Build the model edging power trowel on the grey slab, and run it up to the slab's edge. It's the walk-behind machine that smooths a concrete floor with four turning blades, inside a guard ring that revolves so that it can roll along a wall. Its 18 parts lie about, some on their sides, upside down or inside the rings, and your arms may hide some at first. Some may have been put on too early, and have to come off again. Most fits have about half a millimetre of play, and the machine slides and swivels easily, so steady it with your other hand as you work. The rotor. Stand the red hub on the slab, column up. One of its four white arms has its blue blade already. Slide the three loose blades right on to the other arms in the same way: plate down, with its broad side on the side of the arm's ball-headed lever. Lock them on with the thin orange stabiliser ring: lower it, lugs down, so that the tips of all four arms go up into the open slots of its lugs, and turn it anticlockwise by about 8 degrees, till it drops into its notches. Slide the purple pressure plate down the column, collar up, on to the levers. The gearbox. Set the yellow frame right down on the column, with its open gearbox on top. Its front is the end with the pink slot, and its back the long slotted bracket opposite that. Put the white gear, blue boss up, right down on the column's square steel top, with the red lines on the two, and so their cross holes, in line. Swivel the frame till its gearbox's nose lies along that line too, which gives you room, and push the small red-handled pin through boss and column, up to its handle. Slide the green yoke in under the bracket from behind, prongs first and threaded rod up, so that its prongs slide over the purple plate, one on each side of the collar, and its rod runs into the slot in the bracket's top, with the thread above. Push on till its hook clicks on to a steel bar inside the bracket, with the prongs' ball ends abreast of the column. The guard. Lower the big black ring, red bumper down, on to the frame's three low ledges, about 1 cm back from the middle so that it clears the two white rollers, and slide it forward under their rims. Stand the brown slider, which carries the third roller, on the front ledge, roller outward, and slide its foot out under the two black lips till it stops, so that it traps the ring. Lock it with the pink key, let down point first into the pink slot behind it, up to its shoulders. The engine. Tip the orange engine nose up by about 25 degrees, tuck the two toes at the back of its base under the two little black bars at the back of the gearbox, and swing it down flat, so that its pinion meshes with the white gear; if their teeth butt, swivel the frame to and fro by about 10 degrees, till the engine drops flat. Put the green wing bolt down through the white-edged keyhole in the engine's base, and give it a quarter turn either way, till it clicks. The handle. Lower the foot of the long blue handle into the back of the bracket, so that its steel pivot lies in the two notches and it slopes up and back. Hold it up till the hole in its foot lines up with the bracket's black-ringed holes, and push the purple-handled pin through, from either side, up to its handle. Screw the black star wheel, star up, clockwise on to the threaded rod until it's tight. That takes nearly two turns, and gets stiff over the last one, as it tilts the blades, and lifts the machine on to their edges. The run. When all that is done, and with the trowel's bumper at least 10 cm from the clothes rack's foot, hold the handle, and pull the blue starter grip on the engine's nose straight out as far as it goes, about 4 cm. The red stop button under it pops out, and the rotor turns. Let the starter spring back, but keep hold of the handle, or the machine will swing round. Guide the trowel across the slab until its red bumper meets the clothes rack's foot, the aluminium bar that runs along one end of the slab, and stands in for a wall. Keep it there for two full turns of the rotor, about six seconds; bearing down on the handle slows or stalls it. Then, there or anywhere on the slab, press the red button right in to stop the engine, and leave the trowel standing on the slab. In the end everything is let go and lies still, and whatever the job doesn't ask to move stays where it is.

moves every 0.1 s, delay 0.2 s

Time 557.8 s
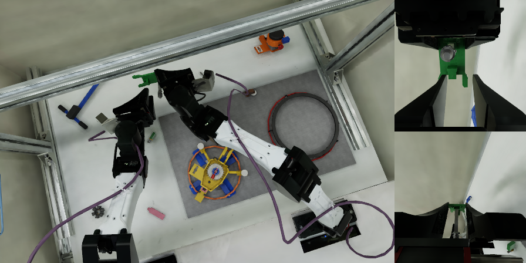C579 R472698336465533588519594472043 L460699321491533594520593469037

L503491499
L503490499
L503491499
L501492499
L500496499
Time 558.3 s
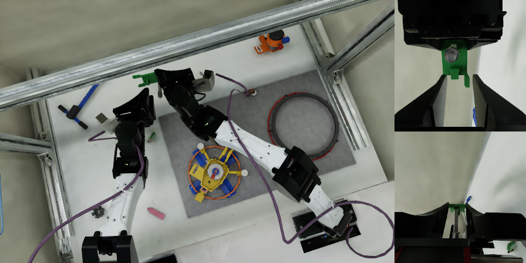C579 R472698336465533588519594472043 L461698320491532594520593470037

hold
L499503500
L500503500
L500502500
